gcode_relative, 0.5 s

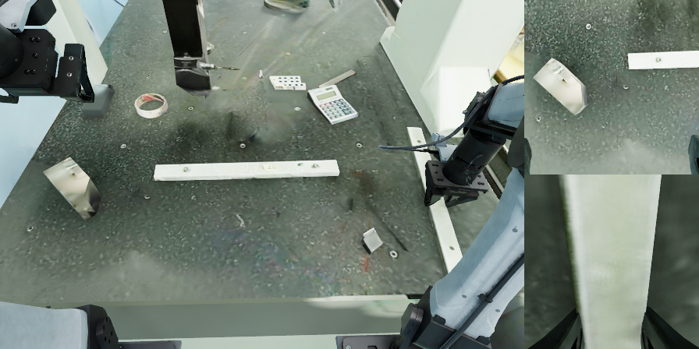R 299 -388 16, -1 1 -100, -14 -99 -1, 38. L 277 276 312, 47 1 -88, 0 -100 -1, 98. Camera -81 4 569, 64 -2 -77, -3 -100 1

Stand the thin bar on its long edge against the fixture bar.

T1 G91 G1 X6.7 Y39.6 Z35.4 A-0.6 B0.2 C12.6 S0.0
